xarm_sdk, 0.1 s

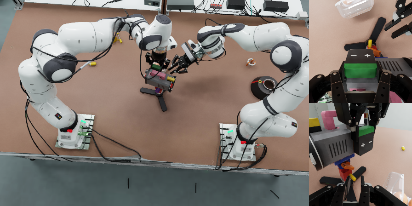R 347 -66 170, -43 78 -45, 87 48 0, 26. L 316 25 241, -12 6 -99, -31 -95 -2, 59. Camera -302 10 1276, 36 1 -93, 6 -100 1
right.set_servo_cartesian([346.6, -65.8, 169.6, -179.6, -63.2, 118.6])
right.set_gripper_position(250)
left.set_servo_cartesian([316.5, 24.9, 240.6, -178.9, 7.3, -18.0])
left.set_gripper_position(566)

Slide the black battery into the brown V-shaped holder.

right.set_servo_cartesian([346.7, -65.6, 169.7, -179.7, -63.3, 118.7])
left.set_servo_cartesian([319.7, 29.4, 225.7, -178.0, 9.2, -16.4])
left.set_gripper_position(181)
